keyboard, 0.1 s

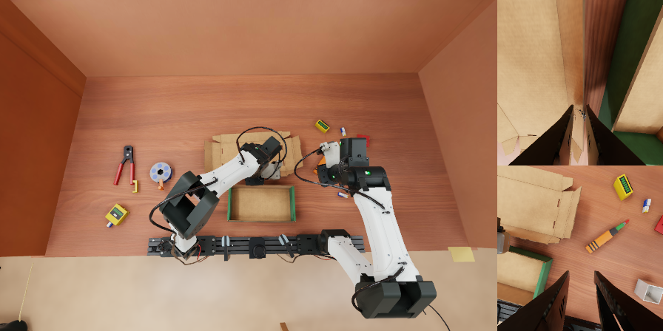R 256 728 207, -9 94 34, 96 -1 28, 35. L 15 838 219, 0 100 4, 3 4 -100, 16. Camera 878, 0 95 30, 100 0 0

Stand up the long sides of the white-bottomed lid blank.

L> a3 r10 w1 i1 l1
